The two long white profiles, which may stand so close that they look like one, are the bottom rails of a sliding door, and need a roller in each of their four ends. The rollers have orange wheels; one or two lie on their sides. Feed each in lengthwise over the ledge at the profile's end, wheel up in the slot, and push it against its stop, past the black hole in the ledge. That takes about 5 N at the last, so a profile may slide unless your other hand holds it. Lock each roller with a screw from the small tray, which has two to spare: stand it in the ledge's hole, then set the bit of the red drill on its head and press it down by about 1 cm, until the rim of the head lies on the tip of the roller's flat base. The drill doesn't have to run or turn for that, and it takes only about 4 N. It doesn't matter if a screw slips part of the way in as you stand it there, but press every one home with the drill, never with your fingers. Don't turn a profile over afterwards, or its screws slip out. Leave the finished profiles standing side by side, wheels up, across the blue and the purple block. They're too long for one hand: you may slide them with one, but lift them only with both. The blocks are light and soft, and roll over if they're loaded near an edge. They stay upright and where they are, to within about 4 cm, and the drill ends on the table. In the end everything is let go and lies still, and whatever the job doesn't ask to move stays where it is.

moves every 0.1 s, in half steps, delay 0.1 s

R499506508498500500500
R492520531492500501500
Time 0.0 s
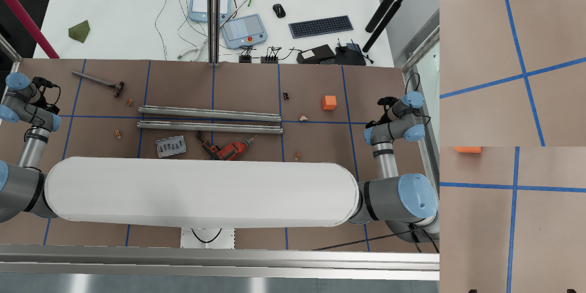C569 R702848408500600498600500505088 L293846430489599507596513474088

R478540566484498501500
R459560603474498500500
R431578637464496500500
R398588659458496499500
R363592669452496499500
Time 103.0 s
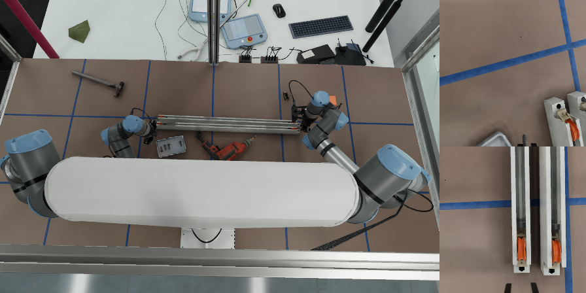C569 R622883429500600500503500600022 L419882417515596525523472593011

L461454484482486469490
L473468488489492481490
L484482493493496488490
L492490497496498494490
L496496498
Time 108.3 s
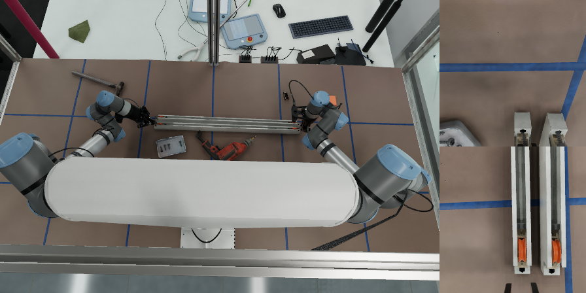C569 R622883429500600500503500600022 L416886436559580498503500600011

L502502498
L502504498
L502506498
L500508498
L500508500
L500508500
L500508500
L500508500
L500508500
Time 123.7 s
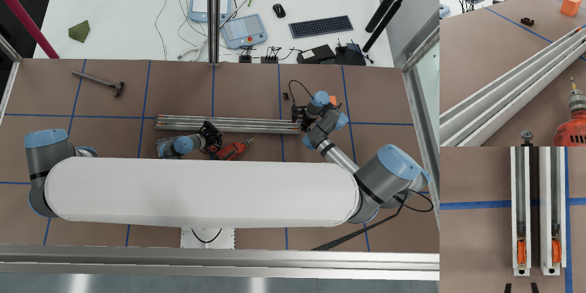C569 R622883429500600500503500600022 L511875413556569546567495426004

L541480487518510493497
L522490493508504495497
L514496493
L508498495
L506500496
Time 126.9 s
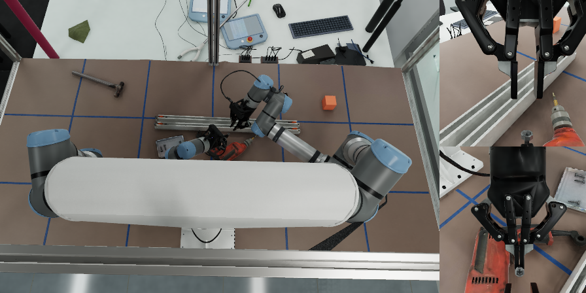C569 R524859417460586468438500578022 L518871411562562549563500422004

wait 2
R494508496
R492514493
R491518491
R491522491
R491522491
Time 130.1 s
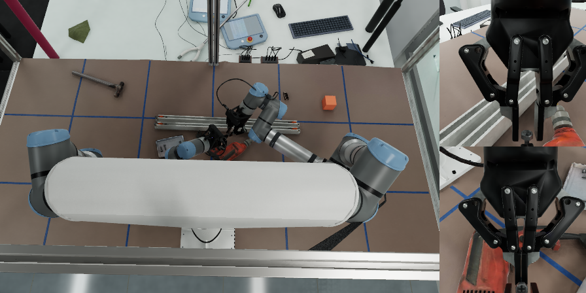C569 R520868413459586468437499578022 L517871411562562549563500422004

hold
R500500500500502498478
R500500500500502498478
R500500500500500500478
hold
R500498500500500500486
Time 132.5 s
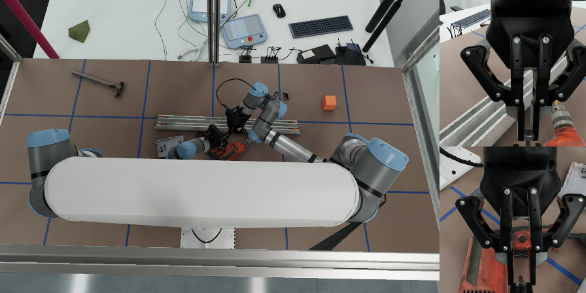C569 R520868413460586468438500578012 L517871411561562549563500422021

hold
hold
hold
hold
hold
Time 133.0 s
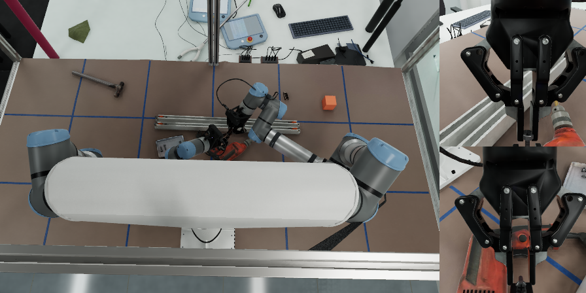C569 R520868413460586468438500579012 L517871411562562549563500422021

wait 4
R542508523502508494490
R653528578508532475490
R816544640517562453490
R795538629517558457490
R737526599514546465490
R829520603517562455490
R759510573514548465490
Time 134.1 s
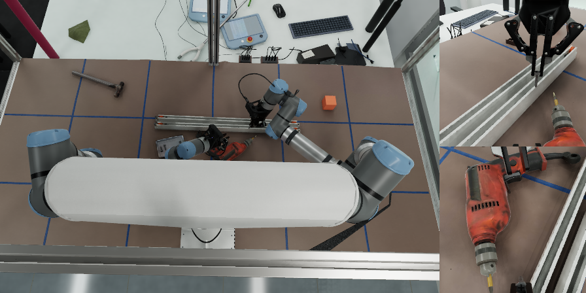C569 R554874429470594482458504591012 L517872411561562549563500422021

R708506555510538471490
R802498553513554459490
R739496537510542467490
R819486530513558457490
R748486516510544467490
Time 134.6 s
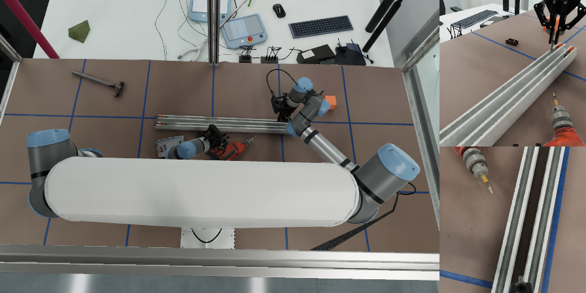C569 R593875438486599494483503598012 L517871411561562549563500422021

R729484505508542471490
R656486500505528480490
R598490498503518488490
R554494499502510494490
R526496498
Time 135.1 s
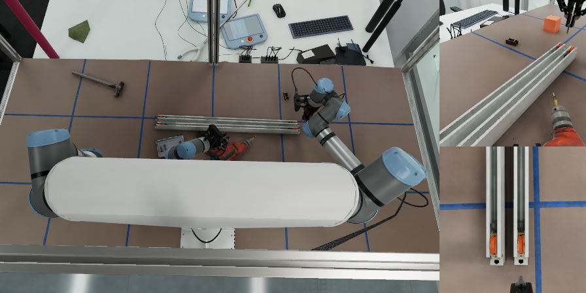C569 R625873440499600500503501600012 L517871411562562549563500422021

R512498499
R504498500
hold
hold
hold
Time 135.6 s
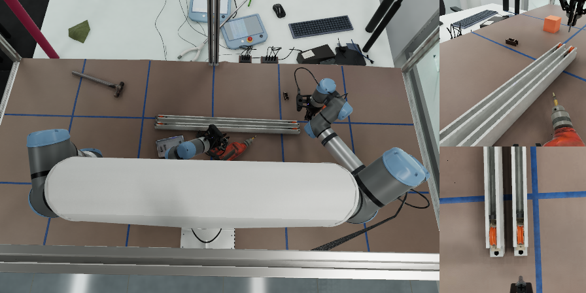C569 R626873439500600500504500600011 L517871411562562549563500422021

R490526503
R476574504
R468602502
R470592500
R478568499
R486540499
R492522499
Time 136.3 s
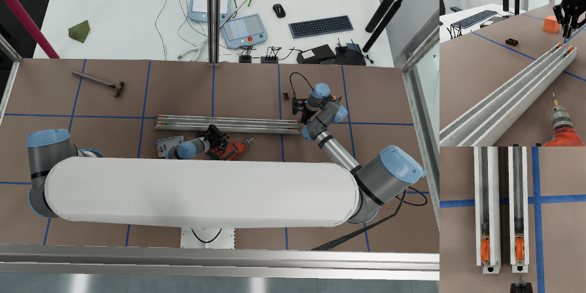C569 R623883440500600500504500600012 L517871411562562549563500422021

R494512498
R496506498
R498504500
hold
hold
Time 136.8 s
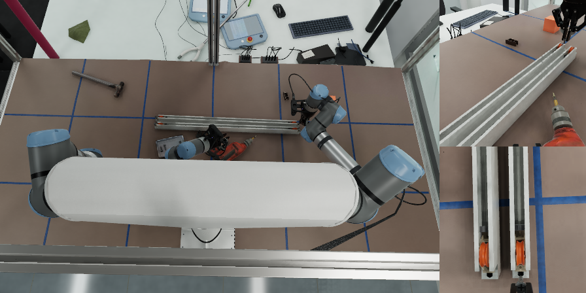C569 R622885440500600500504500600011 L517871411562562549563500422021

hold
R498504500
R498504500
R498506498
R500508498
R500508500
R500508500
R500506500
R500506500
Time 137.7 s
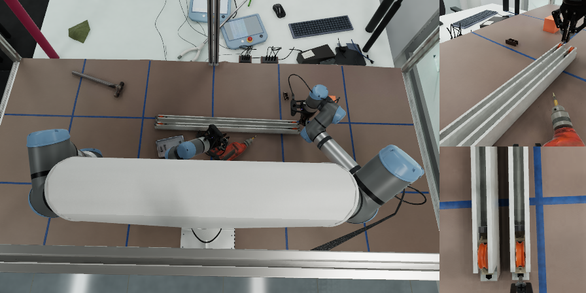C569 R622886440500600500504500600011 L517871411562562549563500422021

R500508500
R500508500
R500508500
R500508500
R500506500
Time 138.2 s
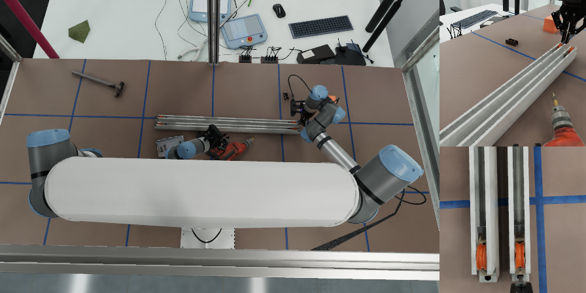C569 R622887440500600500504500600011 L517871411562562549563500422021

R500504498
hold
hold
hold
R500500500500500500514
R500500500500500500512
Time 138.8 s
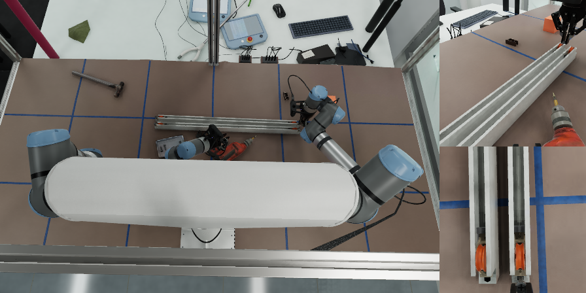C569 R622888440500600500504500600011 L517871411562562549563500422021

R500500500500500500512
R500500500500500500512
R500500500500500500511
hold
hold
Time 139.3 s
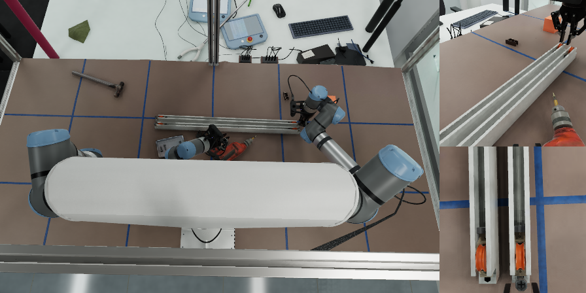C569 R622888440500600500504500600023 L517871411562562549563500422021

hold
R504482500
R510450499
R512432499
R512438499
R508454499
R506472500
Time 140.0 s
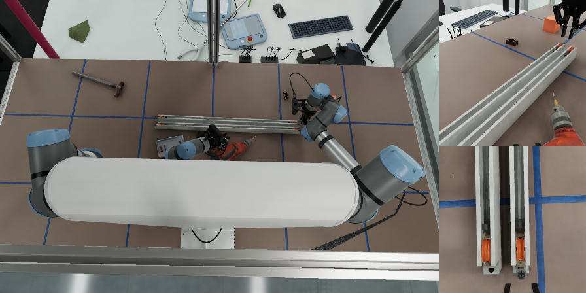C569 R623882440500600500504500600023 L517871411562562549563500422021

R502484500
R502492500
R502494502
R502496502
R500498502
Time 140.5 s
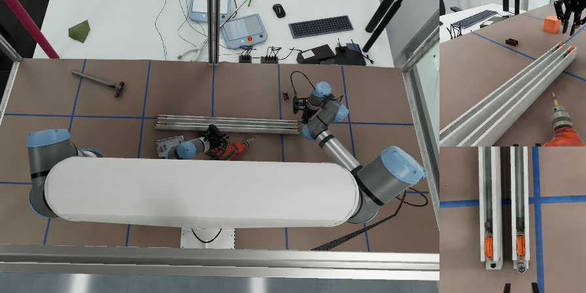C569 R624880440500600500504500600023 L517871411562562549563500422021

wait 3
L492504501498500502500
L472514506490494505500
L443530510477486510500
L401546516461474515500
L357562521445462520500
L315570518433448524500
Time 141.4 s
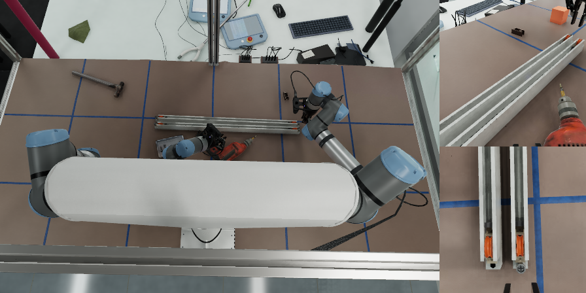C569 R623879440500600500504500600023 L510876412555570546568494427021

L276570512424432527500
L245564500418418531500
L295544495435432524500
L283532484436422526500
L276518470438414528500
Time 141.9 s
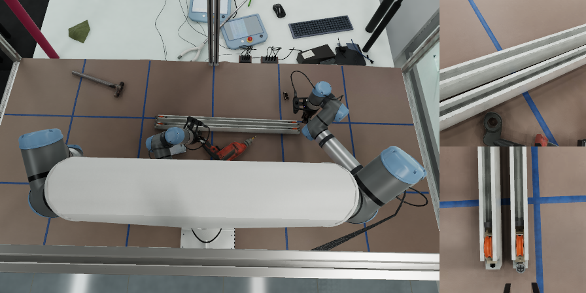C569 R624879440500600500504500600023 L481885413533589532588483455021

L263506459436404530500
L262494449438400530500
L282484444446404530500
L316478446456416525500
L365478455467434520500
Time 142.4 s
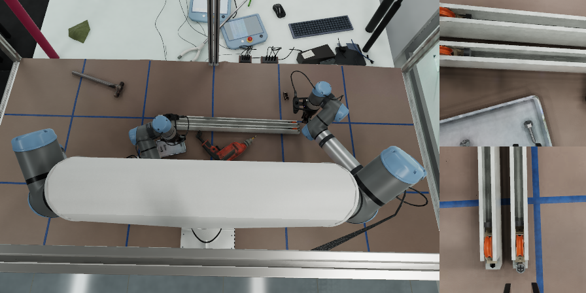C569 R624879440500600500504500600023 L447887407508599511599491505021

L412482470479456513500
L449488481488474507500
L473492492494486504500
L488496497498494502500
L494496498
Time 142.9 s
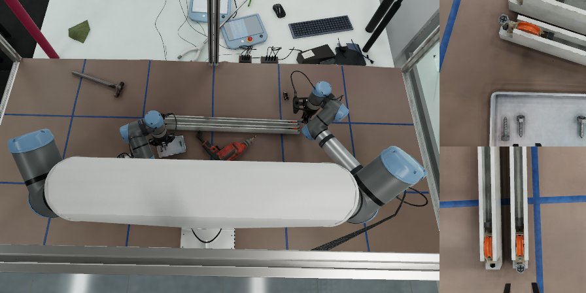C569 R624879440500600500504500600023 L433884402500600500596500528021

hold
hold
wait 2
L498510502500500500490
L500520502500500500490
L500530502500500500490
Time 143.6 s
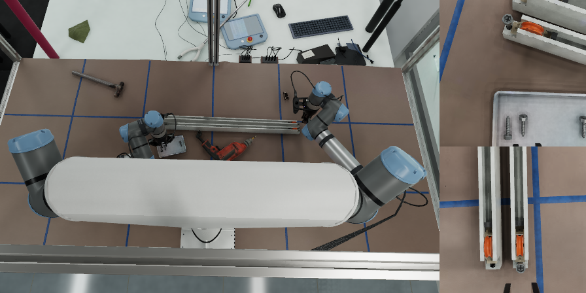C569 R624880440500600500504500600023 L433884402500600500596500529020

L500536502
L502536500
L502534498
L502526498
L502524498
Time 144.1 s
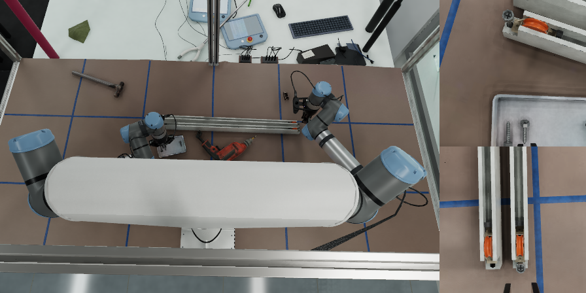C569 R624880440500600500504500600023 L433889402499600500596500529011

L502522500
L502522500
L502522500
L502522500
L504520498
